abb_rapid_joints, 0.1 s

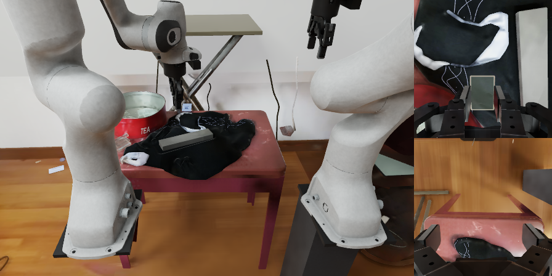R joints -1 -41 0 -153 0 114 45, 336 -314 309, 3 0 -100, -100 1 -3, 85. L joints -44 -4 20 -153 3 148 2, 379 133 120, 0 0 -100, -96 -26 0, 24. Camera -551 63 584, 83 -3 -55, -4 -100 0
T_ROB_R: MoveAbsJ [-0.8,-41.0,-0.1,-153.2,0.3,113.7,44.7], vmax, fine, tool0;
T_ROB_R: g_MoveTo 84.9;
T_ROB_L: MoveAbsJ [-44.4,-4.4,19.8,-152.5,3.0,148.1,2.5], vmax, fine, tool0;
T_ROB_L: g_MoveTo 24.2;

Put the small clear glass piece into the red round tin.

T_ROB_L: MoveAbsJ [-42.9,-4.3,21.7,-151.9,3.2,147.7,4.3], vmax, fine, tool0;
T_ROB_L: g_MoveTo 0.3;
